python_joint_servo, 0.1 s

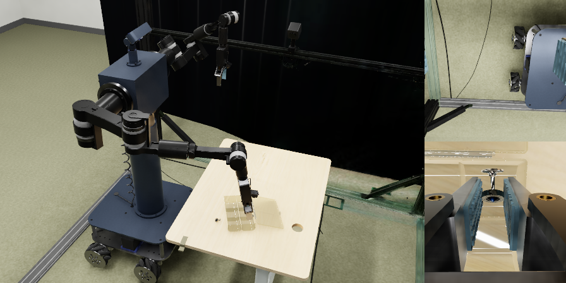R joints -5 78 -29 90 76 -8, 640 -274 71, 15 7 -99, 43 -90 0, 16. L joints -34 -1 -114 73 -121 151, 267 452 289, -1 -3 -100, 2 -100 3, 84. Camera 914 -1472 1278, -28 78 -56, 94 34 0
right.servo_j([-0.079, 1.363, -0.508, 1.568, 1.330, -0.143])
right.gripper.move(0.016)
left.servo_j([-0.596, -0.015, -1.986, 1.279, -2.113, 2.631])
left.gripper.move(0.084)

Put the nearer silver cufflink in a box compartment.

right.servo_j([-0.120, 1.383, -0.481, 1.552, 1.291, -0.146])
right.gripper.move(0.010)
